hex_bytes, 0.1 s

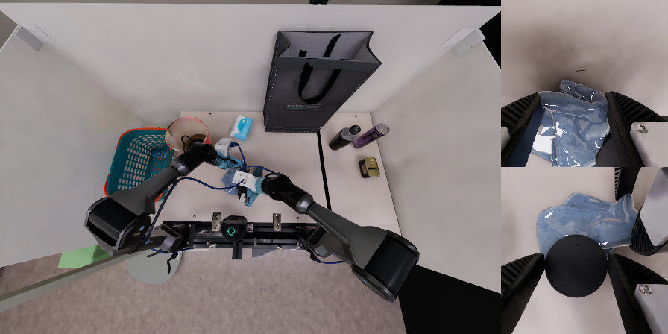R -28 627 102, -46 87 16, 31 -1 95, 73. L -71 646 192, 37 92 7, 91 -35 -21, 68. Camera 690, 0 96 28, 100 0 0

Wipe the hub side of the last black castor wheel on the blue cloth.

7F47D38098037F88006A38008008008028057F2866
